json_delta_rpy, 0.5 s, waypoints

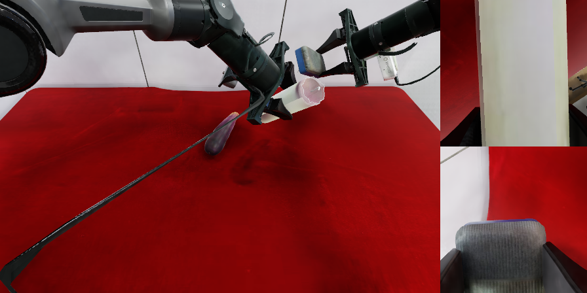R 508 -262 159, 45 57 -69, -75 -19 -64, 47. L 361 -151 153, 7 -69 -72, 82 -37 43, 48. Camera -19 -14 441, 68 0 -74, -1 -100 0

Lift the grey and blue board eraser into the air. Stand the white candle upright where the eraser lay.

{"right": {"position": {"x": 0.1, "y": -0.1, "z": -0.3}, "rotation": {"roll": 0.0, "pitch": -0.1, "yaw": 0.0}, "grip": 0.03}, "left": {"position": {"x": -65.7, "y": -143.9, "z": -18.9}, "rotation": {"roll": -19.3, "pitch": 28.3, "yaw": 6.5}, "grip": 0.05}}
